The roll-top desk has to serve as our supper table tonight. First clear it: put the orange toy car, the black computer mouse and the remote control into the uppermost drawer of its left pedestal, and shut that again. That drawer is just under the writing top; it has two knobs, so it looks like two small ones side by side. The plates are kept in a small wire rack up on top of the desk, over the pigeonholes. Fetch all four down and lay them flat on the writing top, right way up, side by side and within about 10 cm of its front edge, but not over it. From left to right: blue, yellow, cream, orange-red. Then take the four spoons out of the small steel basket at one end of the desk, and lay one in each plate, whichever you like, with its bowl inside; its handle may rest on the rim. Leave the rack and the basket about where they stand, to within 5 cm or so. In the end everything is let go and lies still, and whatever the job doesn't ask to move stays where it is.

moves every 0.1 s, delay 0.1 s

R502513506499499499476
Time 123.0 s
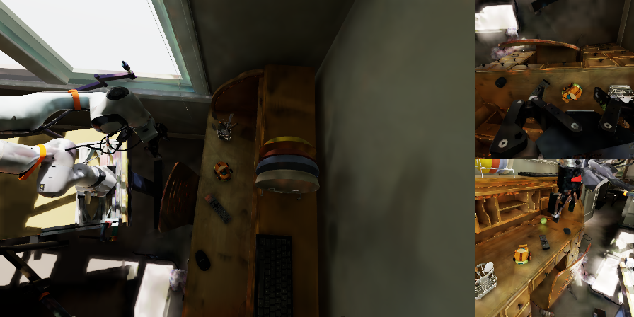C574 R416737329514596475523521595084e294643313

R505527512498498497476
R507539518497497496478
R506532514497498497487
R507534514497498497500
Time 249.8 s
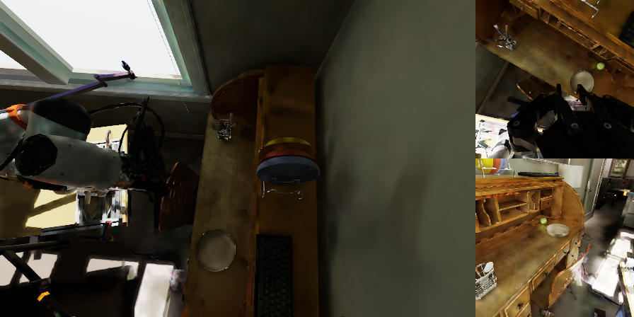C574 R451661279534593512538498407031e319644296

R543483512521498490500
R540493508521496488500
R540498505521495486500
R540501503521495484500
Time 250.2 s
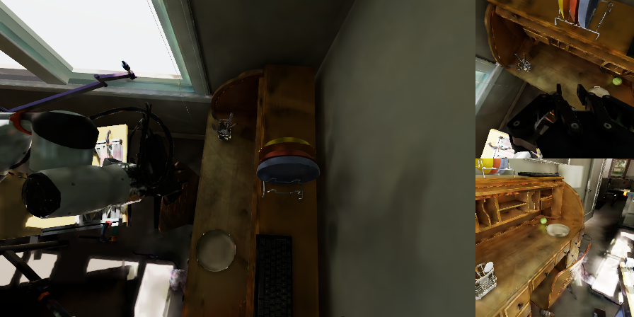C574 R462659281543584533538516409031e328645299

R540505503521495483500
R539507503522495483500
R539507504522495483500
R539507503522495483500
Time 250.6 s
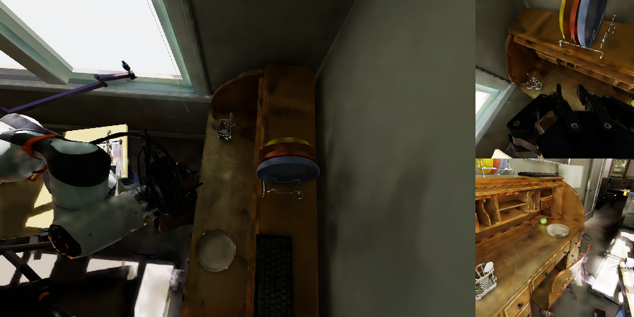C574 R472663280553568552544530416031e334647300

R540506502522495482500
R540506503522495482500
R538506504522495483500e533516493
R537506506522494483500e534518491
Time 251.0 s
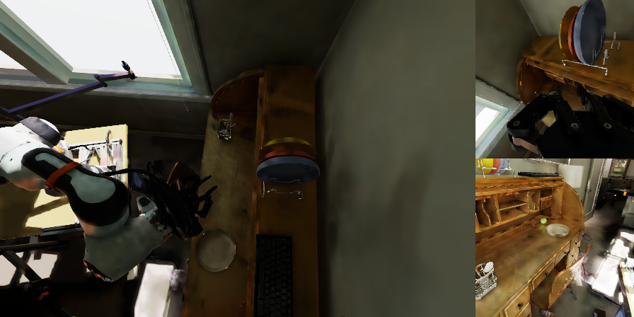C574 R483668278561545565551542424031e342650299

R535504506523494483500
R535502505523494482500
R535502504523494482500
R535502504522494482500
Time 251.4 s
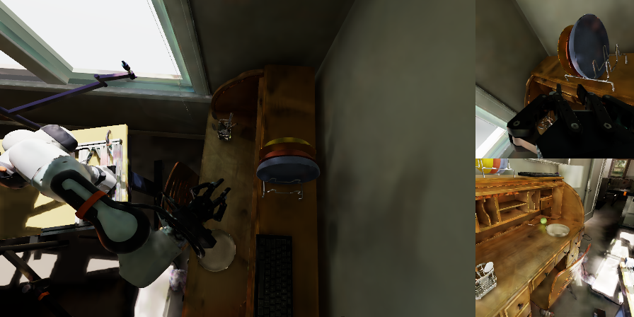C574 R493673277564519575559551437031e351656296

R536502504522494482500
R535500504520494482500
R532498504517494483500
R528495505514495485500
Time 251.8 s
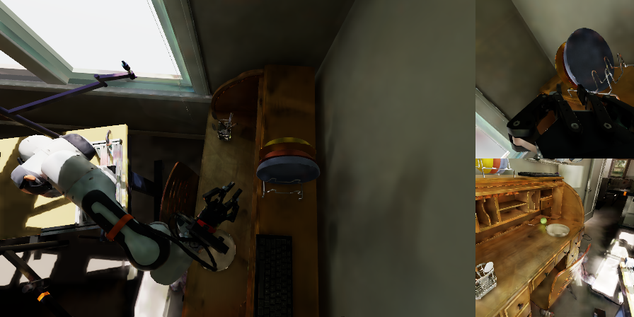C574 R502677276563492577567555451031e360663292

R520491506509495488500
R516489507507496489500
R514487507506496490500
R513487507506496490500
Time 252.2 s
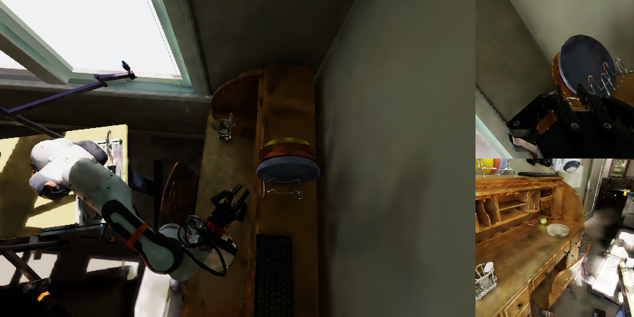C574 R506679275561480576571555457031e366670290

R512489507506496490500
R512491506506496490500
R512492506506496490500
R511492507505496491500
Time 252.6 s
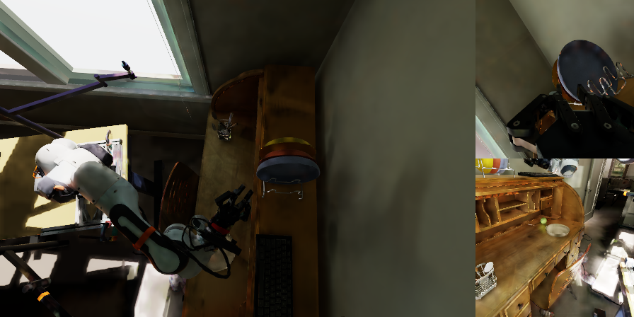C574 R509680275560473575574555461031e369673288

R509490507503497492500
R506489508501497493500
R503487508500497493500
R502486509500497494500
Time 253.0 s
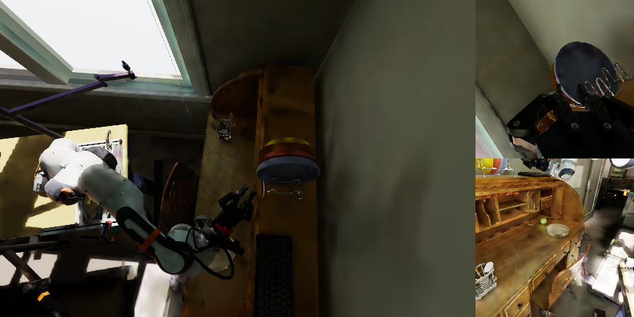C574 R511681274559470575575555463031e371676287

R502486509500497494500
R502487509500497494500
R502490507500498495500
R502495504500499497500
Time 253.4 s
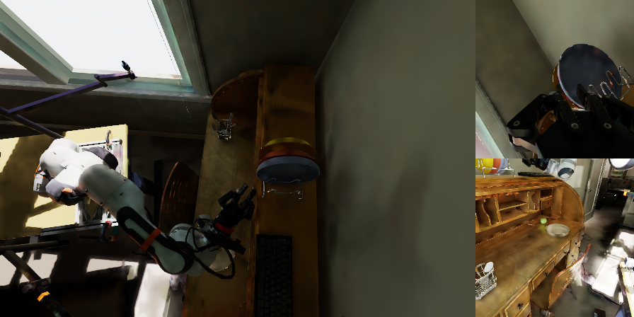C574 R511678276556467576578552465031e372677287

R501498502
hold
hold
hold
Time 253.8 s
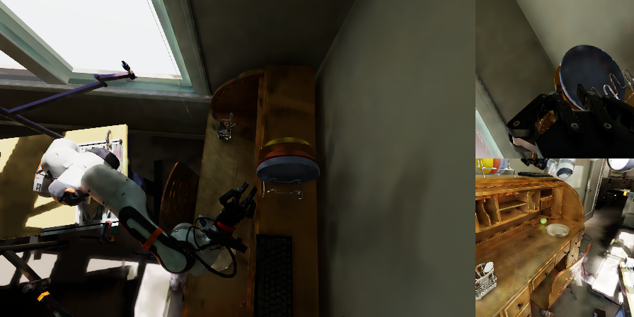C574 R512677277555467576579551465031e372678287

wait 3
R512488514501500500507
R524477528501500500507
R529476534501500501506
R529482533
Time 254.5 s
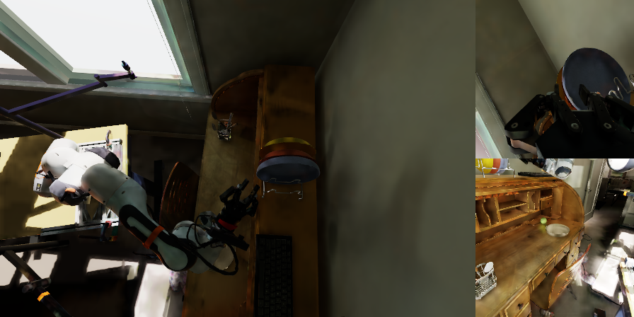C574 R515672282554465576580549466038e373679288

R525489526
R520494517501501503500
R517497511501501503500
R515498508501501503500
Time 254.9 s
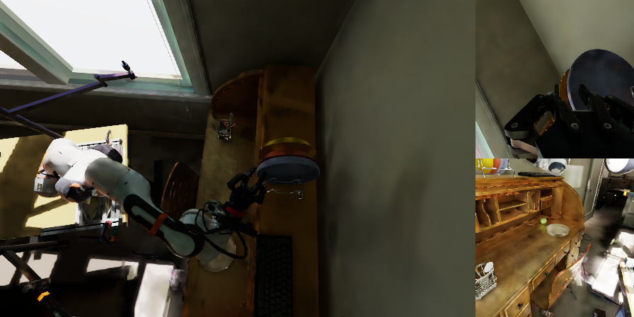C574 R519669289554464577581549466038e375681290

R514498508501501503500
R514498508500501503500
R514498509500501503500
R513498509500501504500
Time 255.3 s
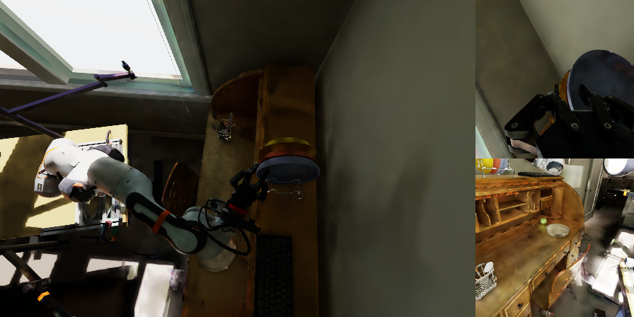C574 R521668291553464577581548466038e376682290

R512499507501501504500
R510500505501501504500
R509500503501501503500
R508501501501501503500
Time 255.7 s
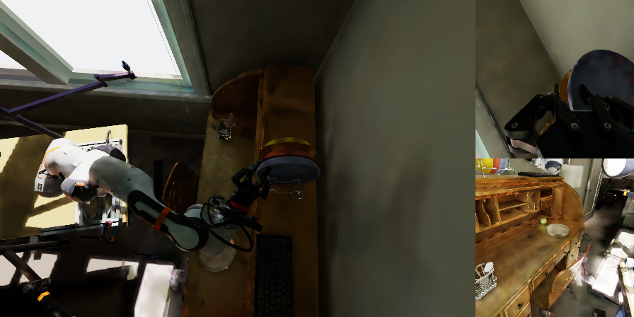C574 R522667293553465577581549466038e376683290

R507501501501502503500
R507501500501502503500
R506501501501501503500
R504500502
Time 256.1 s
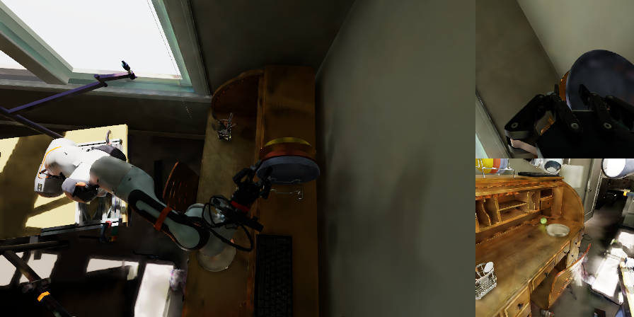C574 R524667293555465576579550466038e376683290

R502500501
hold
hold
hold
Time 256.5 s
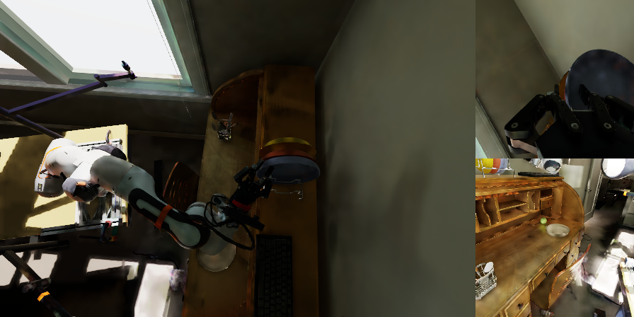C574 R524667293555465576579551466038e377684291

R498500500499500500462
R496498502499500500462
R496498502499500500465
R496498503500500500474
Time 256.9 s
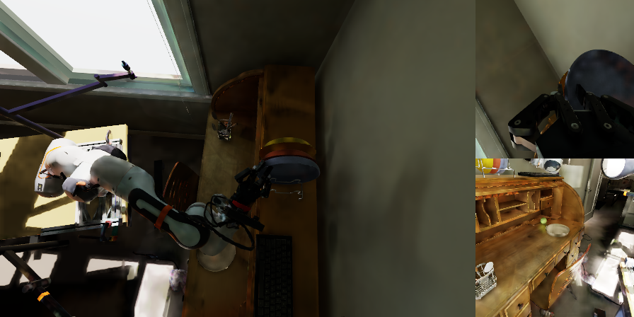C574 R524667293555466576579551466018e377684291

R496498502500500500483
R496499501500500500492
R497491501
R498482501
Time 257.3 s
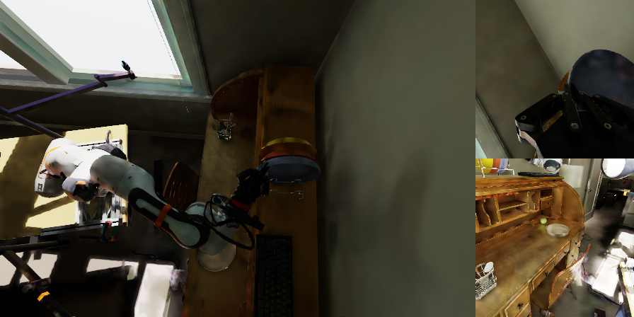C574 R524667293555465576579551466004e377683291

R498470502
R498460503
R496453503
R494451504
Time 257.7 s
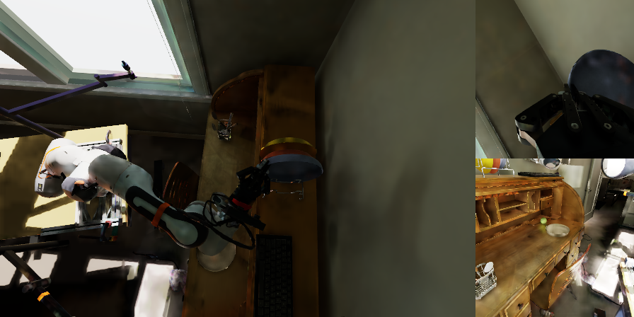C574 R524659294555465576579552466004e376683291

R491451504
R489453504
R491468503
R494482501
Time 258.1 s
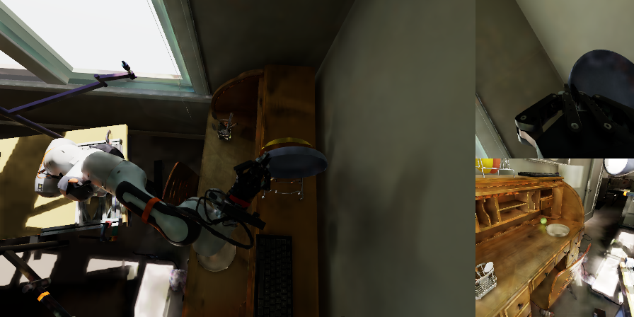C574 R522645295555464576579551467004e375681291

R497493500
R498499500
hold
hold
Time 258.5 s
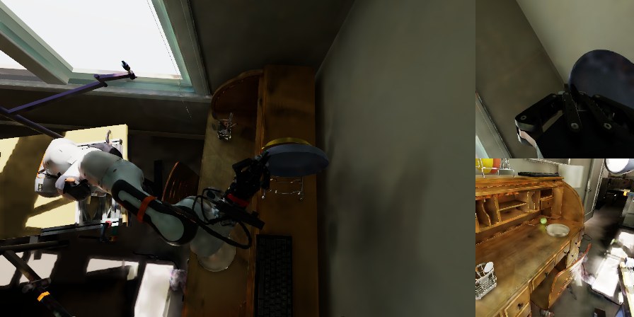C574 R522644295555465576579551467004e374680291

R498499500
R498497500
R498497500
R498498499
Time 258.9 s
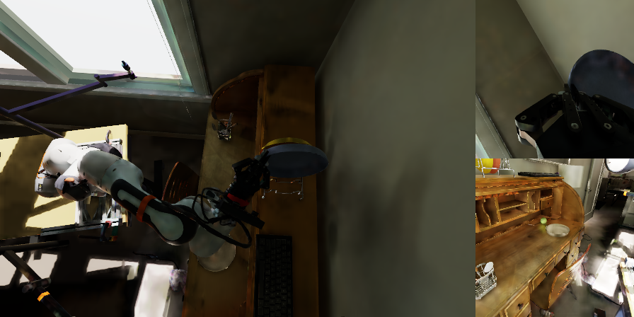C574 R521643295555466576579551466004e374679291

hold
hold
hold
hold
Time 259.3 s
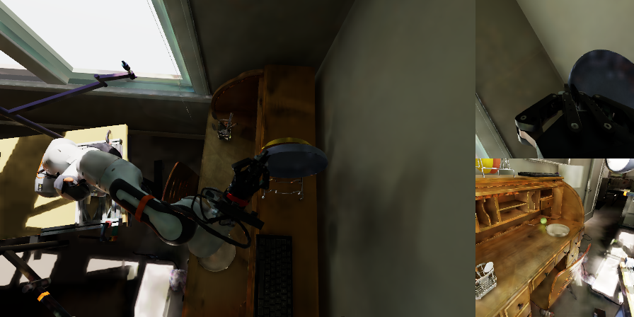C574 R521643295556466576579551465004e374679291

hold
hold
hold
hold
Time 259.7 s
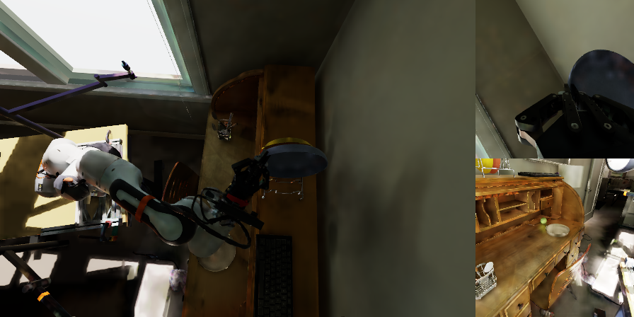C574 R521643295555466576579552466004e373678291

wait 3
R486497499499500499496
R471494497498500499496
R458491496497499499496
R449488496
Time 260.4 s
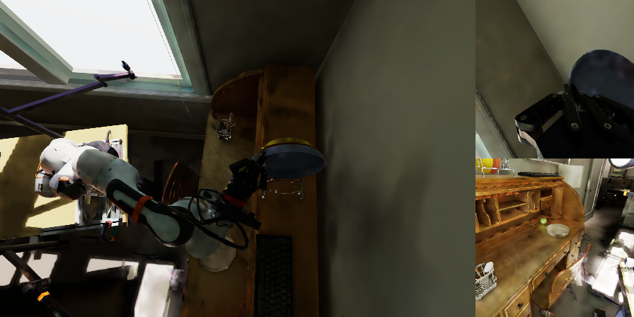C574 R517642294555467577579551465004e370673292

R445488495498500499496
R443489495498500499496
R454493496
R454496496498500499496
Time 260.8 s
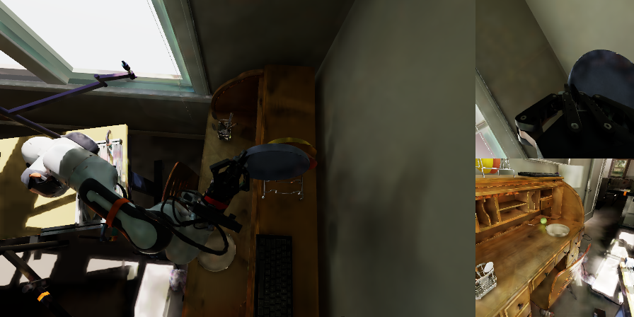C574 R503638293554469578579550464004e359662295

R453498496
R449499495497500499496
R457498495
R456503497496501498496
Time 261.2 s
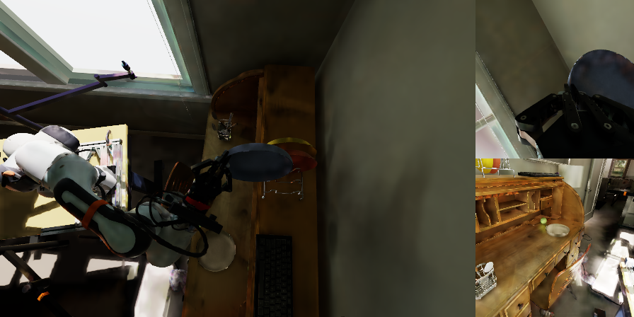C574 R491638293554472579579549463004e348654296

R455509499494501497496
R452515501492500497496
R461511499494500497496
R465516501493501497496
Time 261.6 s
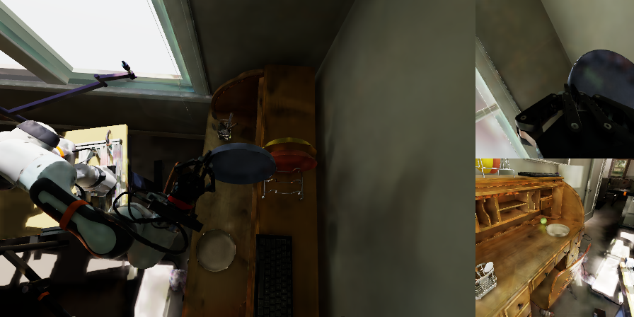C574 R479642294553478582580546460004e338649296

R469524503492501497496
R470532506490501497496
R478524502492502498496
R482526502491502498496
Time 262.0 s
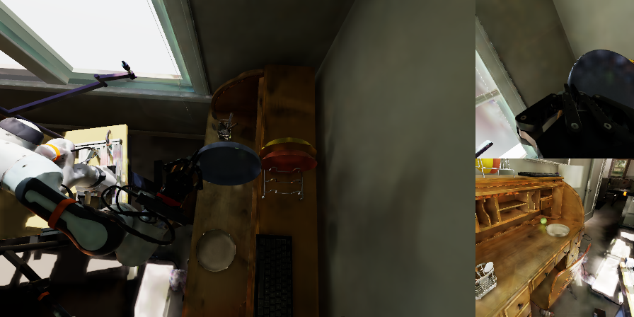C574 R471651298552485584581541458004e330646296

R485529502490503497496
R486535504489503497496
R490526501491503497496
R490527502491503497496
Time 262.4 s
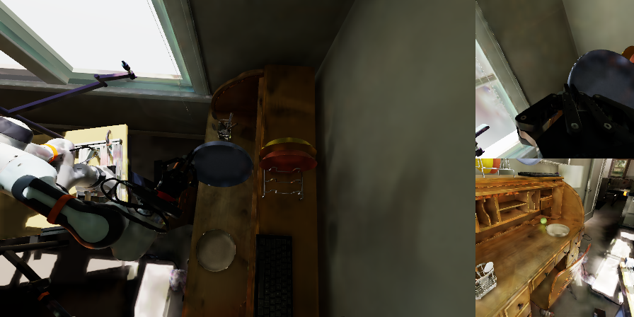C574 R465661301551493586582535454004e324644296

R490529502490503497496
R489534504488504497496
R492526502491504497496
R492526502491503497496
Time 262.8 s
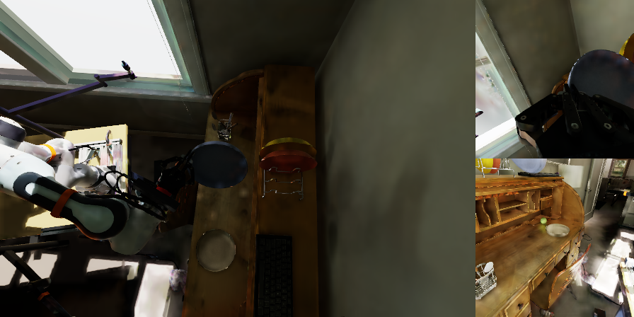C574 R462672305551502586582529451004e320644296

R491529502490503497496
R491535502489503497496
R494526500491503498496
R495527501491503498496
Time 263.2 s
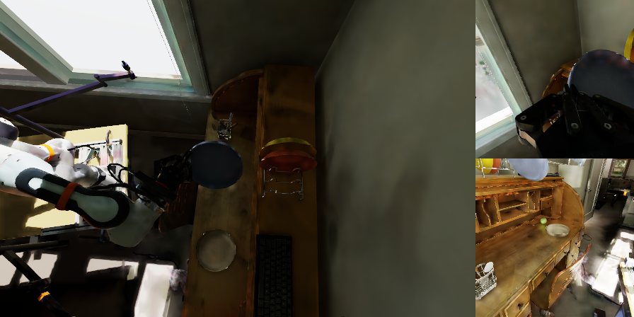C574 R458683309551510586583523448004e317643297

R495529501490502497496
R495535502489502497496
R497526499491502497496
R499528499491502498496
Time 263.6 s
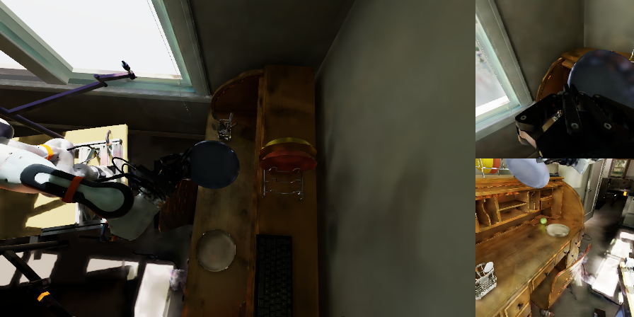C574 R455695313550519585583517447004e314643297

R499530499490502497496e499499506
R499535501488502497496
R501527498491502498496
R502529496491502498496
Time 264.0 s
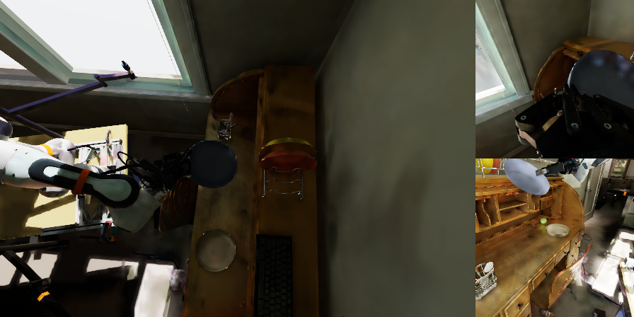C574 R453706317549527583584510447004e314643298

R502531495490502498496
R503537496489501498496
R504528495491501498496
R506530496491501498496
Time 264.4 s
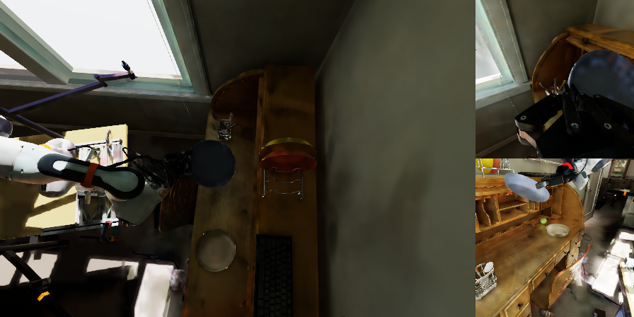C574 R450717320547535581586504448004e314642300

R509534496490501498496
R510541498489500498496
R511533497491501499496
R512535498491500499496
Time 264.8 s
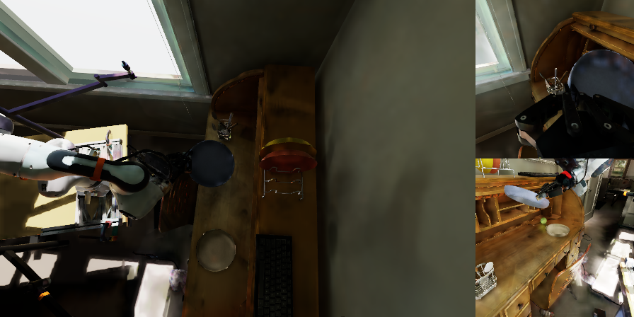C574 R449727323546542578587498450004e316643301

R513537498491500499496
R514542499489500498496
R515534497492500499496
R516535498492500499496
